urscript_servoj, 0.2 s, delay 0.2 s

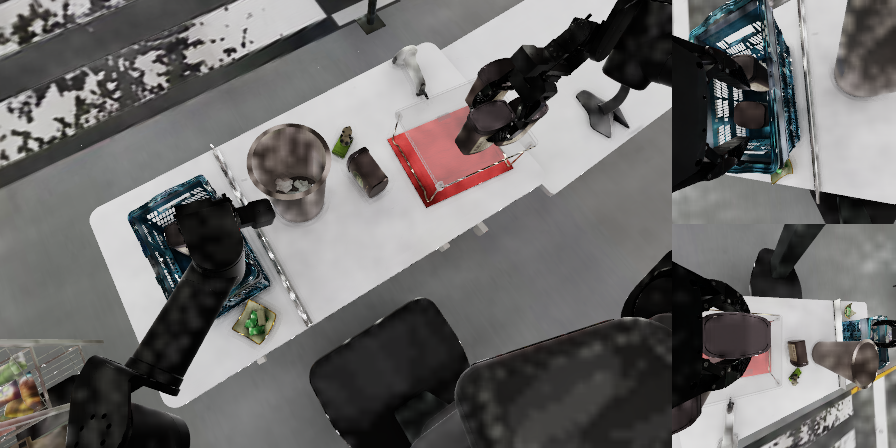R joints 62 -100 -41 -84 -38 -6 63, 414 -425 239, 8 49 -87, 99 -14 0, 65. L joints -65 37 -85 -89 -32 47 -87, 505 252 145, 4 25 -97, -99 14 -1, 88. Camera 208 104 956, 25 -16 -95, -54 -84 0
servoj([1.0899, -1.7438, -0.7097, -1.4663, -0.6683, -0.1004, 1.1051]) # right
rq_move(83) # right
servoj([-1.1392, 0.6543, -1.4806, -1.5571, -0.5515, 0.8219, -1.5190]) # left
rq_move(23) # left

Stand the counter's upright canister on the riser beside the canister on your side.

servoj([1.1016, -1.7536, -0.7048, -1.4533, -0.6688, -0.1119, 1.1004]) # right
rq_move(122) # right
servoj([-1.1345, 0.6437, -1.4835, -1.5410, -0.5494, 0.8224, -1.5154]) # left
